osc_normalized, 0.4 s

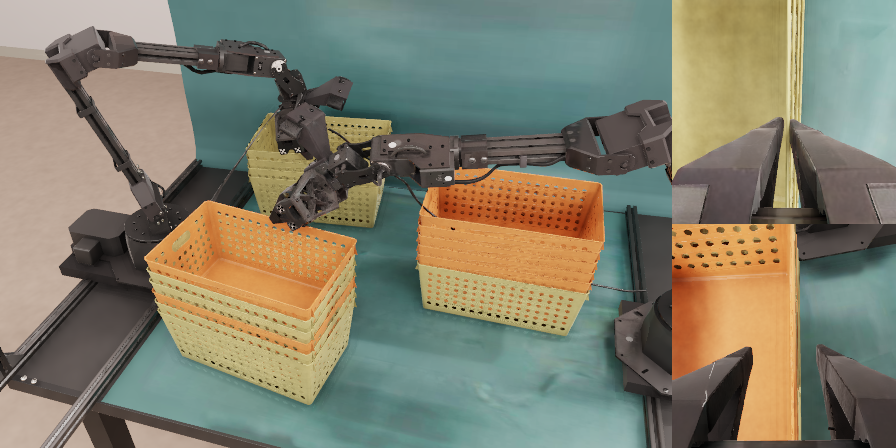R -71 174 244, 3 79 -61, 99 -12 -11, 33. L 204 227 183, 16 -20 -97, -98 -10 -15, 2. Camera -789 -166 807, 75 26 -60, 30 -95 -4

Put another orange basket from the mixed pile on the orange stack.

[0.004, 0.000, -0.030, 0.000, -0.008, 0.007, 0.16, 0.000, 0.000, 0.000, 0.000, 0.000, 0.000, 1.00]
